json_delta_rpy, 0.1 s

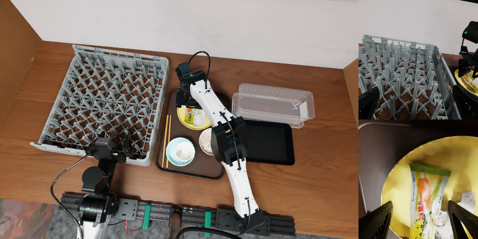R 450 -11 44, 8 2 -100, 2 -100 -2, 70. L 243 243 177, 99 -2 -11, -1 -99 13, 91. Camera 41 7 899, 37 2 -93, 10 -100 2

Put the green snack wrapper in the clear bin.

{"right": {"position": {"x": 0.2, "y": 0.4, "z": -3.4}, "grip": 0.74}}
